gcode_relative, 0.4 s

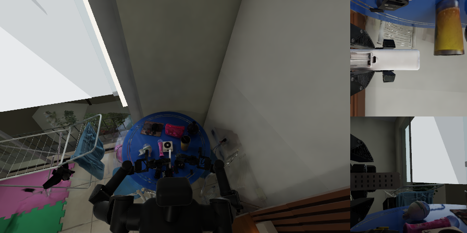R 422 -28 176, 19 98 0, 0 0 -100, 63. L 386 33 178, 20 -98 0, 0 0 100, 39. Camera -54 -2 1260, 65 0 -76, 2 -100 2

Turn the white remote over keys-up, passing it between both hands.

T1 G91 G1 X6.7 Y38.6 Z0.5 A0.0 B0.0 C0.0 S62.2
T2 G91 G1 X0.0 Y0.0 Z0.0 A0.0 B0.0 C0.0 S0.0
